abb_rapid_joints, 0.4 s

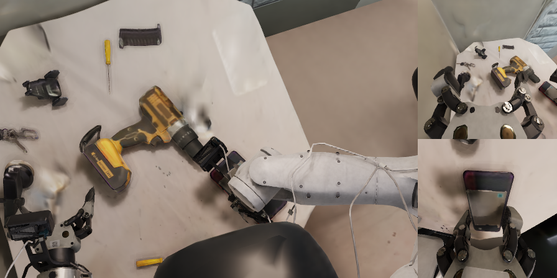R joints -42 -50 8 -108 -37 40 73, 278 -114 24, 7 5 -100, 50 -87 0, 71. L joints 127 -80 -92 -135 79 -3 -15, 353 241 231, 95 -14 -29, -14 -99 2, 120. Camera 188 -1 1291, 16 -5 -99, -30 -95 0
T_ROB_R: MoveAbsJ [-42.2,-49.8,8.3,-108.2,-37.3,40.2,72.9], vmax, fine, tool0;
T_ROB_R: g_MoveTo 70.6;
T_ROB_L: MoveAbsJ [126.8,-79.9,-92.1,-134.5,78.8,-2.8,-15.4], vmax, fine, tool0;
T_ROB_L: g_MoveTo 120.2;

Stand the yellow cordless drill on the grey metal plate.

T_ROB_R: MoveAbsJ [-43.8,-41.1,10.5,-116.7,-36.0,36.5,67.4], vmax, fine, tool0;
T_ROB_R: g_MoveTo 91.1;
